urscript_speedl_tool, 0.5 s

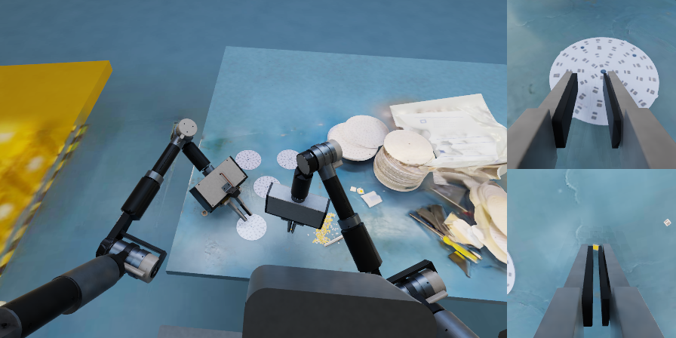R 125 852 474, 0 100 1, 94 1 -33, 3. L -4 861 523, 65 54 -53, -64 0 -77, 16. Camera 883, 2 78 63, 100 -2 0

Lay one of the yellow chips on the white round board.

speedl(in_tool([-0.077, -0.163, 0.004, 0.01, -0.03, 0.00]), a=5) # right
rq_move(251) # right
speedl(in_tool([-0.009, 0.000, 0.008, 0.00, 0.00, 0.00]), a=5) # left
rq_move(206) # left
